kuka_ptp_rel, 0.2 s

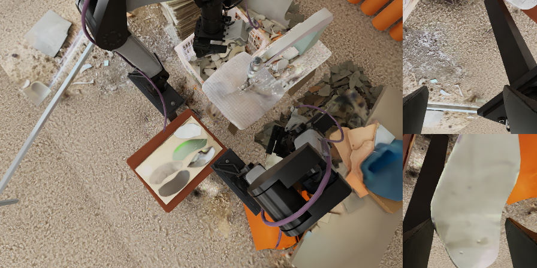R joints -2 80 27 -31 -1 -30, 159 -249 -16, 9 2 -100, 47 -88 2, 65. L joints -12 78 59 -70 6 40, 193 194 124, 1 -11 -99, -79 -61 6, 68. Camera -91 -108 747, 12 13 -98, 74 -68 0

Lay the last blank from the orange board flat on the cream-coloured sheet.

R: PTP_REL {A1 1.29, A2 -0.85, A3 0.30, A4 -0.92, A5 0.11, A6 -0.15}
R: GRIP(23.5)
L: PTP_REL {A1 0.74, A2 0.47, A3 0.52, A4 0.37, A5 -0.05, A6 -0.61}
L: GRIP(67.6)
